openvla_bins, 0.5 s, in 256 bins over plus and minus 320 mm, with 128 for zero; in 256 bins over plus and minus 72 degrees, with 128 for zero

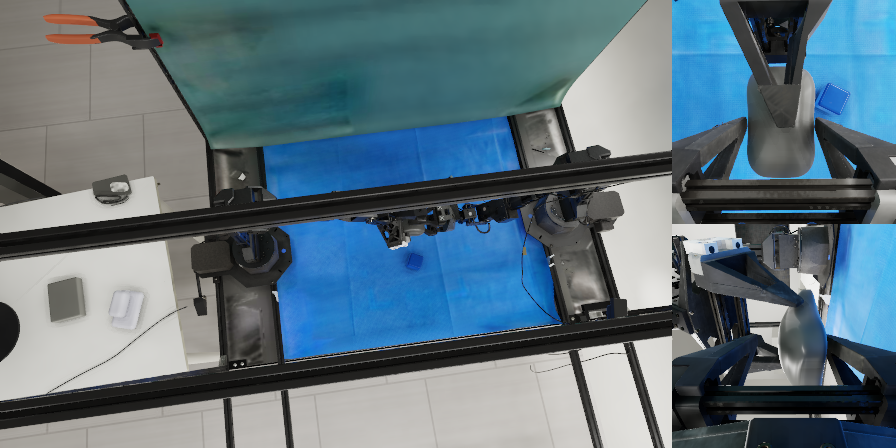R 216 0 1278, -99 14 -1, 2 26 97, 56. L 195 2 1272, 55 16 82, 13 95 -27, 56. Camera 1396, 0 -27 -96

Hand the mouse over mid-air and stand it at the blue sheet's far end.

128 128 128 128 128 128 255 128 128 128 128 128 128 228
